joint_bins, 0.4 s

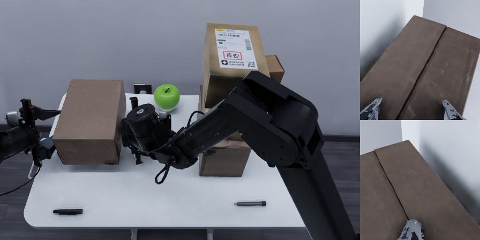R joints 53 129 68 34 16 113, 379 124 93, 72 53 -46, -53 -1 -85, 0. L joints 18 108 27 47 49 -77, 374 285 99, 74 -56 -38, 46 0 89, 55. Camera -120 -4 698, 65 -3 -76, -2 -100 2

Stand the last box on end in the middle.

140 93 95 119 138 139 0 119 56 126 14 112 131 159
